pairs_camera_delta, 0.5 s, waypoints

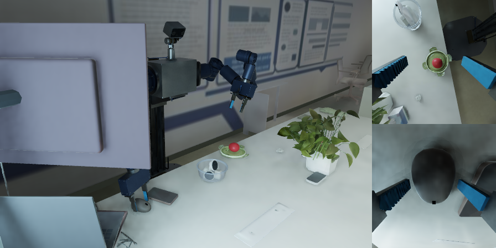R -203 356 1239, 16 95 26, 45 -30 84, 80. L 299 -95 1648, -30 94 16, -49 -29 82, 92. Base. Camera 783, 0 -94 -34

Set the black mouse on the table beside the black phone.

R: position x=-2 y=-47 z=-11 rotation rx=+0.1 ry=-0.6 rz=-0.1 grip=+1 | L: position x=+0 y=+0 z=+0 rotation rx=+0.3 ry=+0.2 rz=-0.1 | base forward=+0 left=+0 turn_left=+0.0
